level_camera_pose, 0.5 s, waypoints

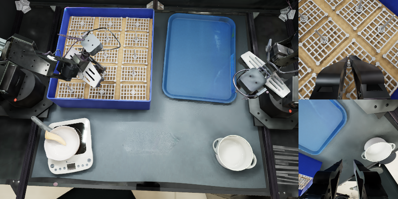R 282 623 232, -30 93 -22, 59 0 -81, 23. L -165 704 359, 43 82 39, 69 -1 -73, 1. Camera 813, 0 95 32, 100 0 0
R571656308470593478559500419023 L459676340543582539569499427001

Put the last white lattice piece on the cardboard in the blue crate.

R571656308470593478559500419024 L459677340542582539569499428025
